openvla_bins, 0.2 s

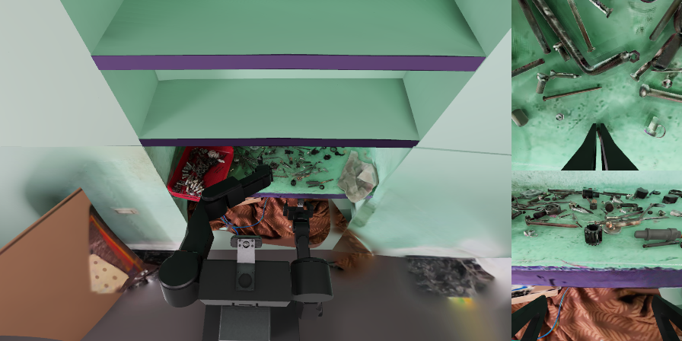R 207 162 1375, 1 -60 80, 100 1 -1, 99. L 35 58 1448, 1 34 94, 99 -12 4, 4. Camera 1258, 0 -54 -84

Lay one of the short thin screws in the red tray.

128 128 128 128 128 128 254 126 124 121 127 128 128 0
